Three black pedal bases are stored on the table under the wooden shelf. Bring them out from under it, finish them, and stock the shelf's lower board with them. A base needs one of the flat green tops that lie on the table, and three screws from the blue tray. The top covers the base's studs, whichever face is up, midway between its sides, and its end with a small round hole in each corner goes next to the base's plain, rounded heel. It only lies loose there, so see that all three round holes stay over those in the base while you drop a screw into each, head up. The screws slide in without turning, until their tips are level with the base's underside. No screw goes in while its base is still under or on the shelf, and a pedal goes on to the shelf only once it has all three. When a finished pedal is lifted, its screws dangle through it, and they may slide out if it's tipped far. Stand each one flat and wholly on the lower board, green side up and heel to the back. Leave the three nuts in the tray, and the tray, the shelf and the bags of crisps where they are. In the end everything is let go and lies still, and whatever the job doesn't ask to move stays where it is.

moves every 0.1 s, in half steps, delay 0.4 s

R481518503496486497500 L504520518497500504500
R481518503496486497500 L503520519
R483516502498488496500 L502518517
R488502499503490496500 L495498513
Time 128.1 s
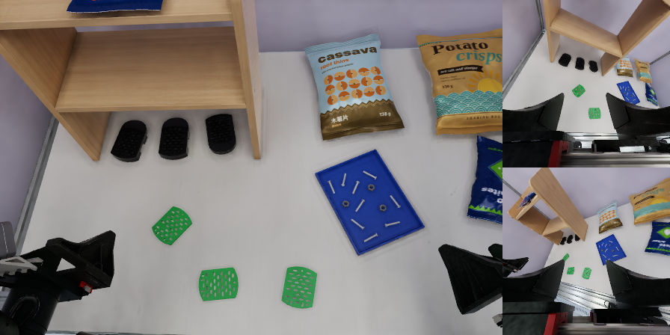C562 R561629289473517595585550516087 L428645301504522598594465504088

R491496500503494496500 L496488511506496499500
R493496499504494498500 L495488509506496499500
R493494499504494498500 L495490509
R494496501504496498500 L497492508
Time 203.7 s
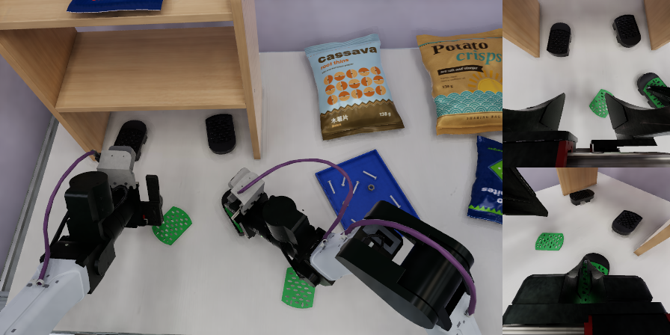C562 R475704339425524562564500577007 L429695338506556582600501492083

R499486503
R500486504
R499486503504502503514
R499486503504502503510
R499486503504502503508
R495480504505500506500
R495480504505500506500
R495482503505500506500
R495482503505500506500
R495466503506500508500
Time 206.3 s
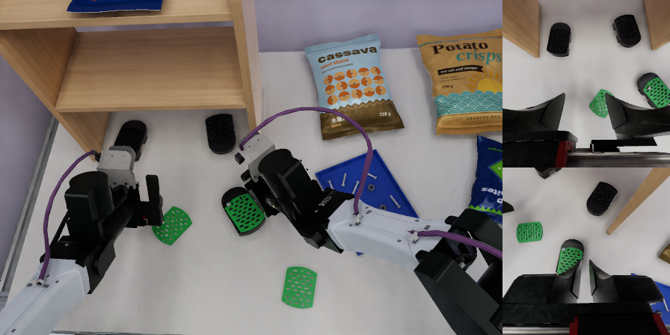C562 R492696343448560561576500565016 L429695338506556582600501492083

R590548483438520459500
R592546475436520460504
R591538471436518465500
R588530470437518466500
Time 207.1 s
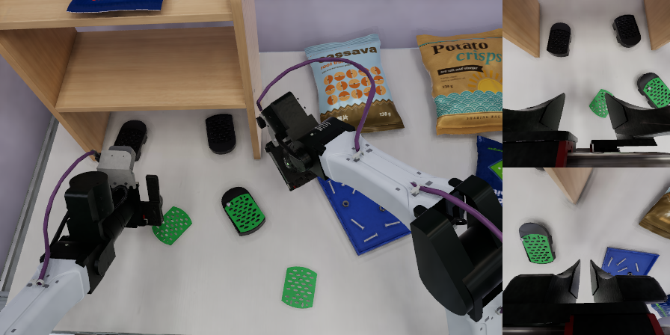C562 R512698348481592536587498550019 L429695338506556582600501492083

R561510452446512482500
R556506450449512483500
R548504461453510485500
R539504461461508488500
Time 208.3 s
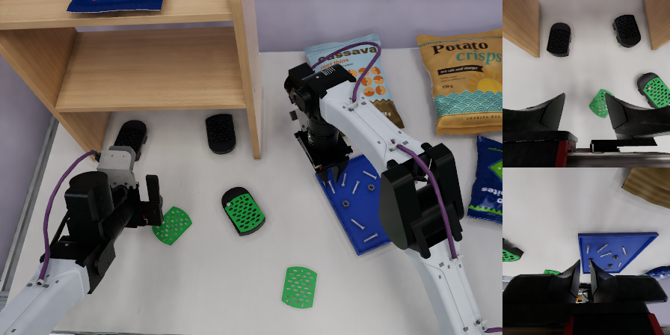C562 R529704349505600494593498537019 L429695338506556582600501492083

R513498476484504499500
R512494474484504499500
R512494474484504499500
R512494474484504499500
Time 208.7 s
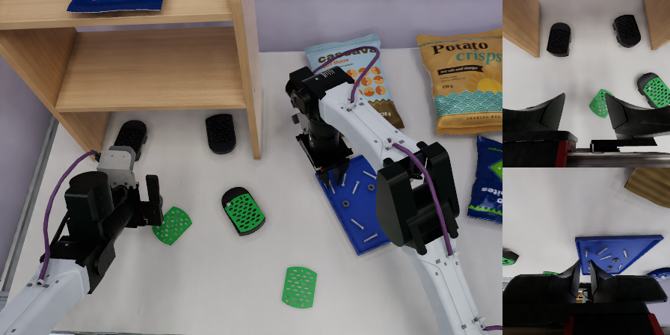C562 R530707349506599491593498536019 L429695338506556582600501492083

R511496477486502498500
R511498481487502497500
R506500486492502497500
R504500489
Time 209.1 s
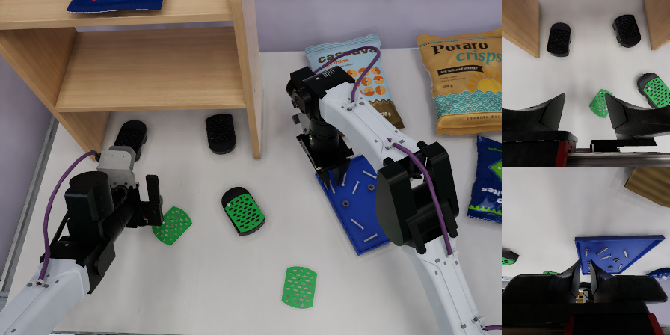C562 R531707348505599489593499536019 L429695338506556582600501492083

R502498495
hold
hold
hold
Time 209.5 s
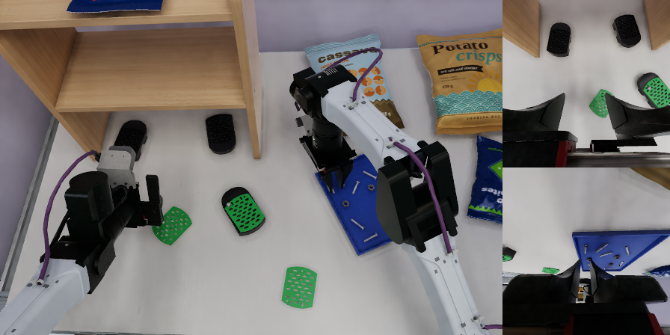C562 R532706346506599484594500535019 L429695338506556582600501492083

R495504513503502501500
R492508524506502504500
R488508530508502503500
R489512532508502503500
R491514531508504503500
R493514526505504502500
R495512522505504502500
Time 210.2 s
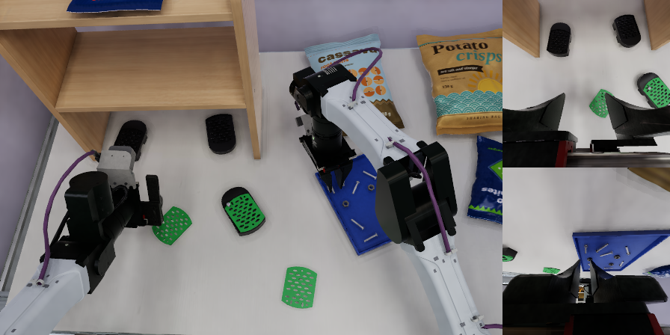C562 R532706347505599485594500534019 L429695338506556582600501492083

R495510522505502502500
R496512515
R496516515
R497514513
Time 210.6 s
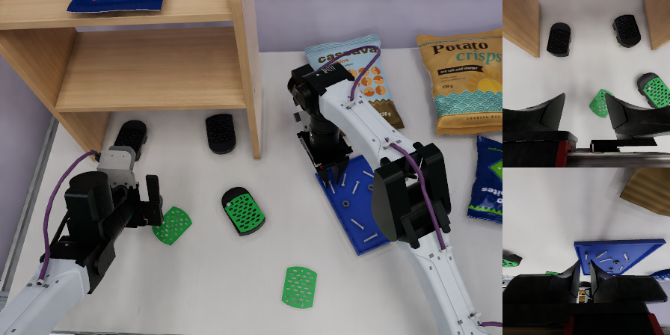C562 R530708350504599487594500533019 L429695338506556582600501492083

R497512513
R497510513
R497508513
R497506513
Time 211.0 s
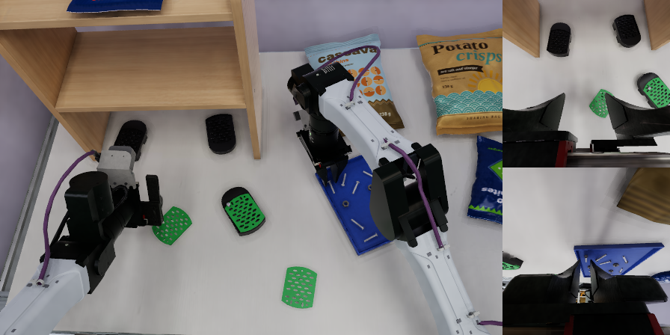C562 R530709351504599488595500532019 L429695338506556582600501492083

R497506513
R498506510
R499504507
R498500505
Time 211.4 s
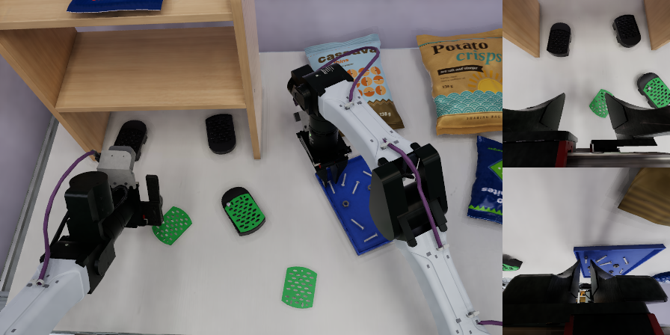C562 R530710351504599487595500532019 L429695338506556582600501492083

hold
hold
hold
R502500495
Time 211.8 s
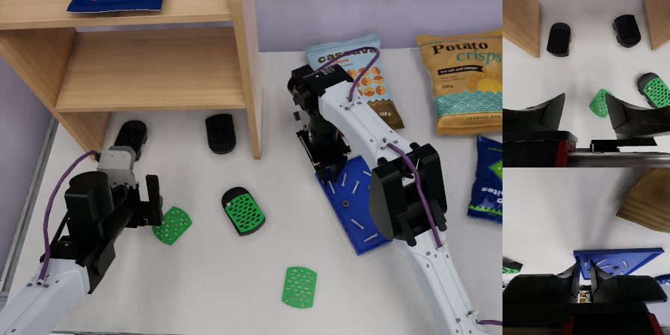C562 R530711353503599489595500532019 L429695338506556582600501492083

R502500495
R503500496
R503500496
R502500495
R500500496
R500506496497500499500
R501512497497500499500
R502512499
R502510499
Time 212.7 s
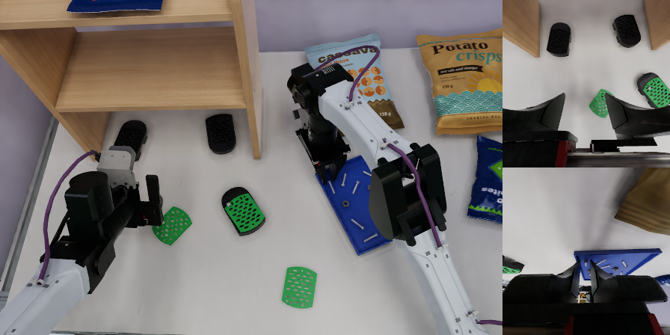C562 R529711353503599489595500532019 L429695338506556582600501492083

R501510497497500499481
R500508500497500499481
R499508498497500499489
R499508498497500499494
R499508498497500499494
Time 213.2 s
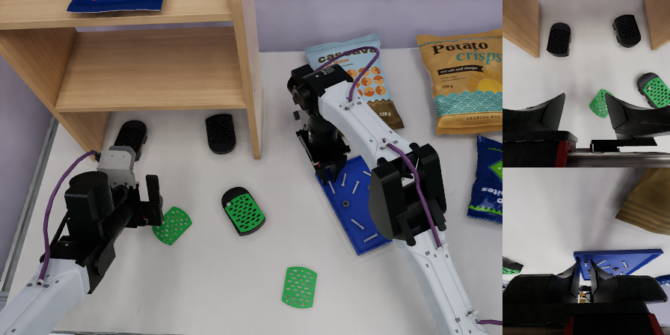C562 R530711353503599489595500532015 L429695338506556582600501492083

R500506500497500499494
R500492500501500502494
R500478500505500502494
R500454500509500505494
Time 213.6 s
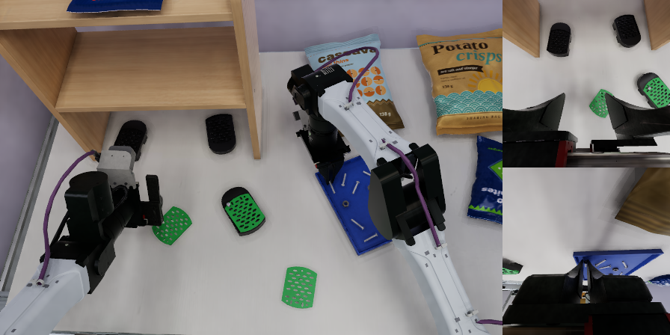C562 R530711353504599489595500532006 L429695338506556582600501492083

R498430501514500506494
R484416499529496513494
R468400502545492518494
R453398508559488525494
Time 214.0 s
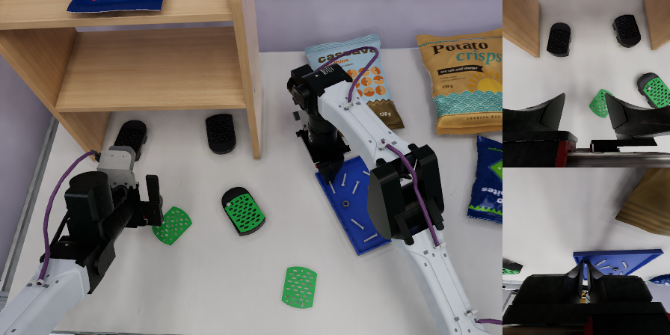C562 R530711353504599488595500532006 L429695338506556582600501492083

R431404523572484529494
R417422525573480531494
R417438525572480529494
R419438531570482530494
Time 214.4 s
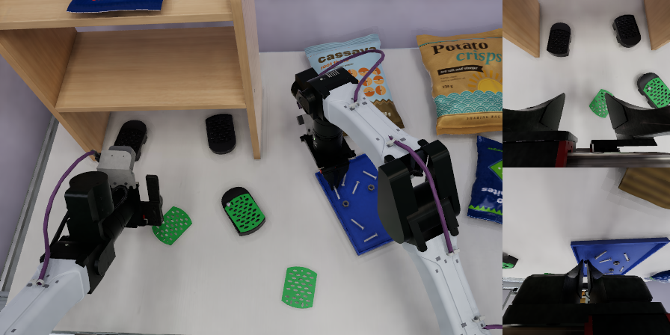C562 R531707348503599490595500532006 L429695338506556582600501492083

R424430531571484532494
R423416533575484535494
R419406531576482536494
R418400529574482537494
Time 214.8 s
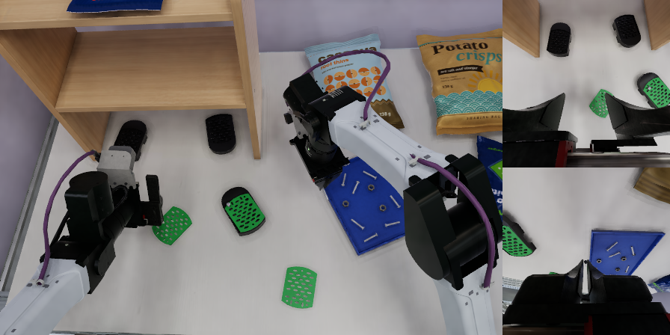C562 R523701345491599514591502540007 L429695338506556582600501492083

R418398529573482540494
R419398526573482540494
R422396523571482541494
R419390522572482543494
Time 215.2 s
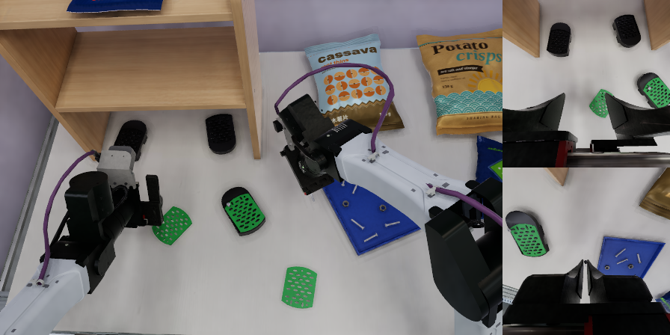C562 R516698344478591536588502547007 L429695338506556582600501492083

R418384520571482545494
R419392517572482547494
R420400515571482550494
R421406512569482551494
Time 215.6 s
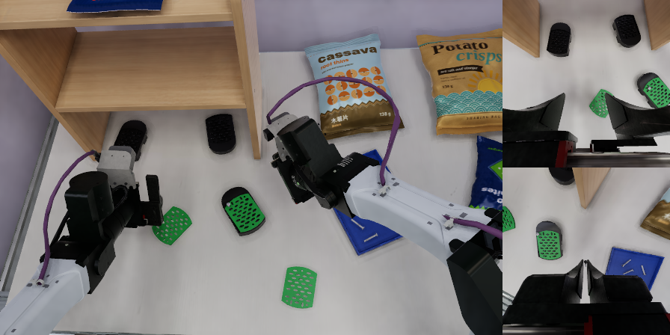C562 R508694343463577552583503555007 L429695338506556582600501492083

R419404508568482553494
R417400507568482556494
R417408503566480557494
R427434500555482549494
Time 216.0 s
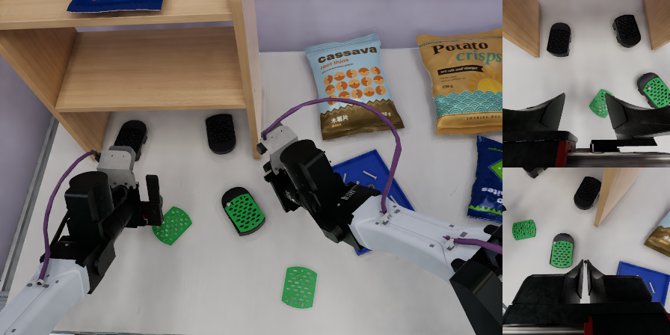C562 R500692342449558563579502562007 L429695338506556582600501492083

R435446499547484541494
R451456500537488531494
R463462498528490522494
R476466496523492515494
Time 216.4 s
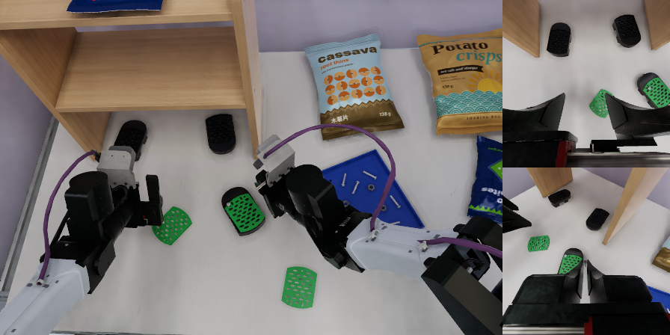C562 R491690343436533569574502567007 L429695338506556582600501492083

R480470496518494514494
R483466493517494512494
R485468492513496509494
R485466492512496507494
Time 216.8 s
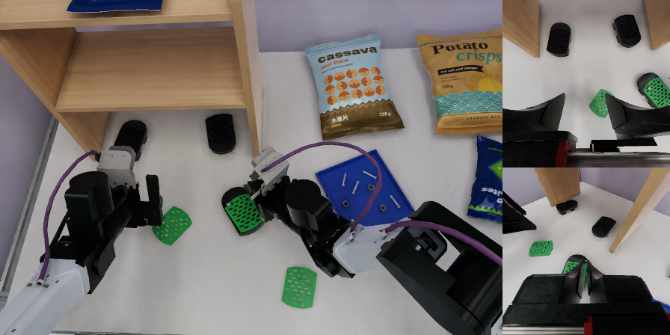C562 R486694344431522569571502570007 L429695338506556582600501492083

R485470492512496507494
R486476494512496505494
R486480494509496505494
R484478495509496505494
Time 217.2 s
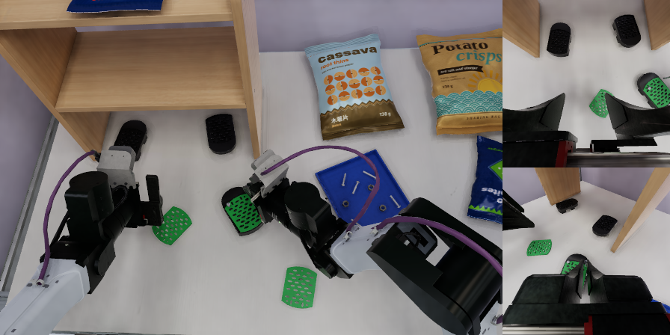C562 R485696345431521569571502570007 L429695338506556582600501492083

R484470495512496505494
R484466495512496507494
R482464495512496507494
R482462495512496507494
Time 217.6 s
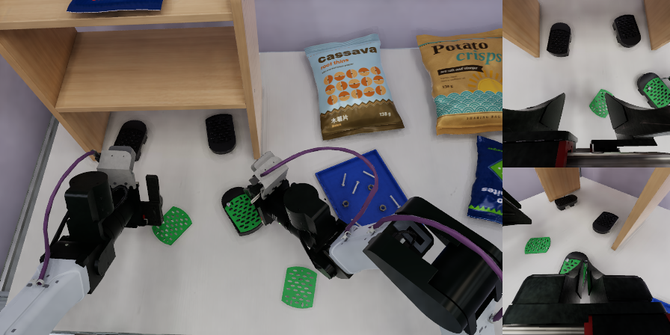C562 R486699344431523569571502570007 L429695338506556582600501492083

R482462495512496507494
R482462495512496507494
R485462496512496507494
R489464501511498508494
R495468503508498507494
R497476504505500506494
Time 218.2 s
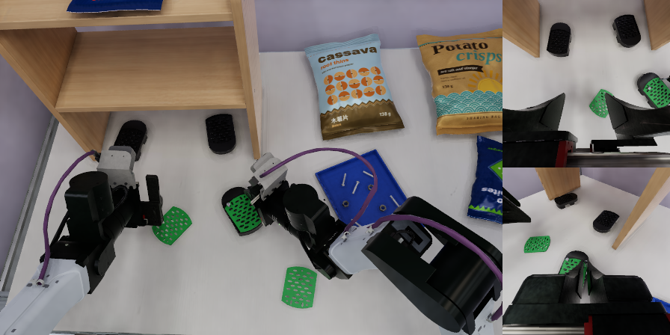C562 R485699344431523568571502571007 L429695338506556582600501492083

R499482503
R499486503
R500488500
R500490500
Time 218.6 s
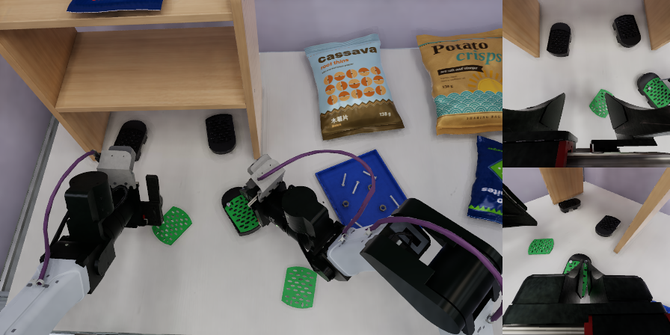C562 R484697343429520568569501572007 L429695338506556582600501492083

R500492500
R500494500
hold
hold
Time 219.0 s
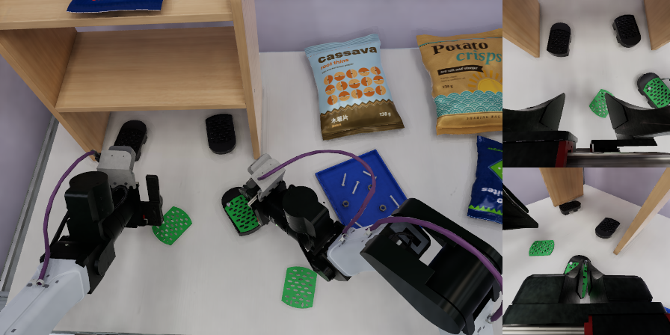C562 R483696344429518568569501572007 L429695338506556582600501492083

hold
hold
hold
hold
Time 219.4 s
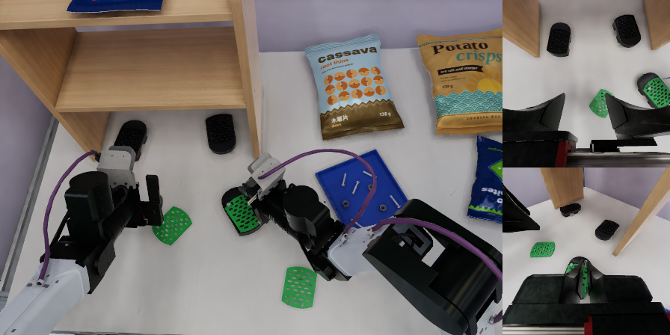C562 R483695344429517568569501572007 L429695338506556582600501492083

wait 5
R502502499501500497494
hold
hold
R500504500
R502510499
R502514499498500496494
R502518499
R502522499
R502526499497500495494
R504530498497500495494
R504534498496500493494
R504536498496500493494
R504540498495500494494
R504544498494500492494
R504546498494500492494
R504550498494500492494
R502552499493500490494
R502550499494500492494
R502542499495500494494
R502538499496500493494
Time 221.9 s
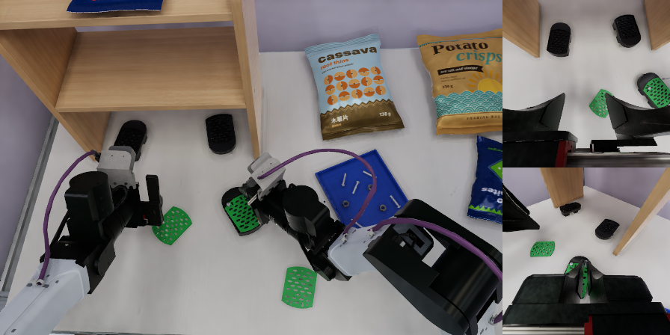C562 R483695344429518568569501572007 L429695338506556582600501492083

R503536501496500493494
R503534501496500493494
R500530500497500495494
R501516502
